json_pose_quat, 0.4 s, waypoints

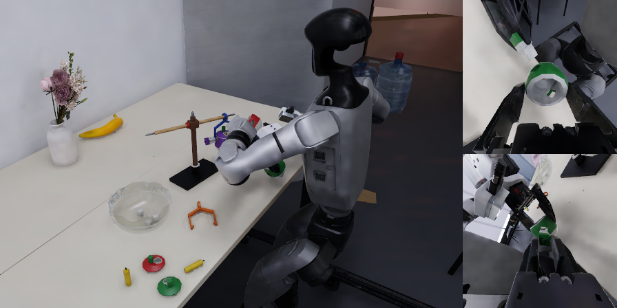R 152 -68 105, 21 90 -37, 48 -43 -77, 17. L 158 -5 79, -39 -46 -80, -81 59 5, 60. Camera -264 889 718, 46 -72 -52, -84 -54 0
{"right": {"position": [0.152, -0.068, 0.105], "rotation": [0.513, -0.815, -0.152, -0.224], "gripper": 0.017}, "left": {"position": [0.158, -0.005, 0.079], "rotation": [0.292, 0.435, -0.843, 0.122], "gripper": 0.060}}

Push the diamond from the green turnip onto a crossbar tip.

{"right": {"position": [0.183, -0.080, 0.120], "rotation": [0.531, -0.784, -0.142, -0.287], "gripper": 0.003}, "left": {"position": [0.158, -0.004, 0.078], "rotation": [0.297, 0.439, -0.839, 0.125], "gripper": 0.045}}
